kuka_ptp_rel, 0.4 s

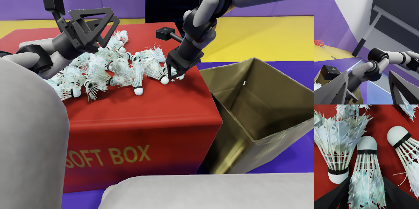R joints -106 28 -94 -89 107 46 -1, 489 -10 453, 26 27 -93, 73 -68 1, 42. L joints -48 96 -55 -126 120 -4 -70, 443 153 635, 26 -87 42, -85 0 53, 54. Torso joints 22. Base. Camera 61 59 750, 69 -2 -72, -2 -100 0

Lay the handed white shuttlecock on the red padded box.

R: PTP_REL {A1 0.46, A2 -0.42, A3 -0.24, A4 0.20, A5 -0.09, A6 -0.36, A7 0.35}
R: GRIP(43.8)
L: GRIP(54.6)
